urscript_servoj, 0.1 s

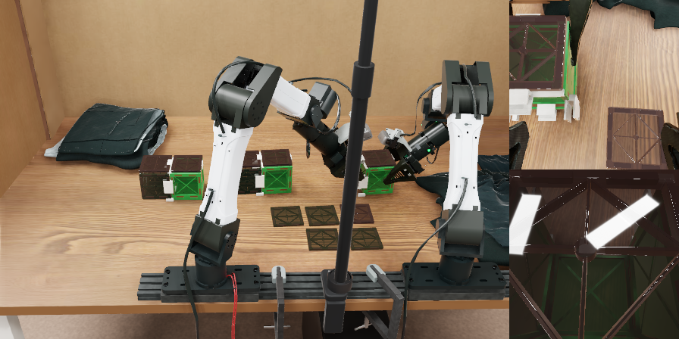R joints -8 131 88 -62 -48 -111, 379 -183 43, -6 75 -66, 100 9 1, 78. L joints -37 109 70 -19 34 41, 308 -89 110, 3 -72 -69, -100 -5 1, 91. Camera -862 171 862, 84 -1 -54, -1 -100 0
servoj([-0.1355, 2.2786, 1.5345, -1.0858, -0.8335, -1.9308]) # right
rq_move(40) # right
servoj([-0.6384, 1.8993, 1.2287, -0.3339, 0.5966, 0.7071]) # left
rq_move(4) # left

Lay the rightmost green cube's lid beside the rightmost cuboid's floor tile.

rq_move(65) # right
servoj([-0.6136, 1.9728, 1.3729, -0.3529, 0.6296, 0.7036]) # left
rq_move(0) # left
